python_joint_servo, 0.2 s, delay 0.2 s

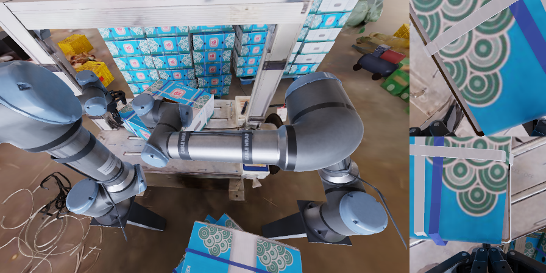R joints -9 -128 -66 -77 84 103, 271 226 143, 10 -5 -99, -37 -93 1, 0. L joints -61 -89 -126 -43 91 83, 469 588 131, 17 11 -98, -79 -58 -20, 88. Camera -115 3 757, 59 7 -80, 7 -100 -4
right.servo_j([-0.150, -2.240, -1.155, -1.346, 1.468, 1.794])
right.gripper.move(0.000)
left.servo_j([-1.062, -1.556, -2.205, -0.747, 1.592, 1.440])
left.gripper.move(0.088)

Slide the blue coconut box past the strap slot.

right.servo_j([-0.152, -2.224, -1.199, -1.319, 1.468, 1.792])
left.servo_j([-1.070, -1.567, -2.195, -0.747, 1.594, 1.433])
